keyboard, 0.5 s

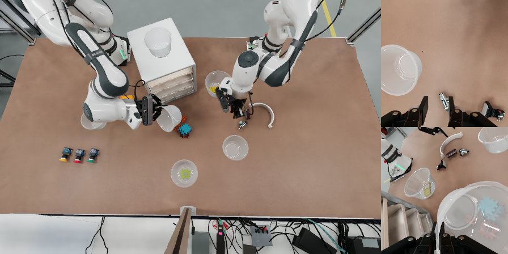R -146 805 372, 67 65 36, -4 51 -86, 7. L 207 852 348, 5 98 -18, -26 18 95, 34. Camera 1050, -2 95 31, 100 2 0

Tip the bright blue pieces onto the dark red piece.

R> a61 f15 s6 k16 q5 j11 x1 L> x1
